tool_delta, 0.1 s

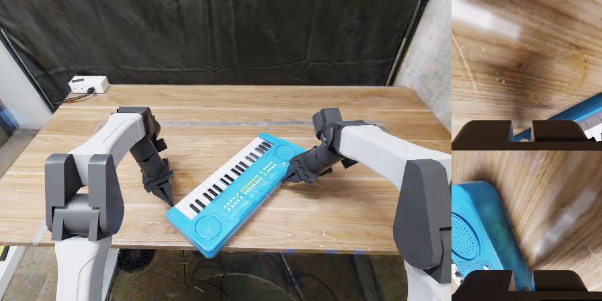R 162 577 439, -25 92 31, 41 39 -82, 0. L -149 592 375, 30 93 -19, 91 -23 35, 0. Camera 621, -1 72 69, 100 1 0

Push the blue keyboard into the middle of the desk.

R491481514502495500500 L489494503500494499500
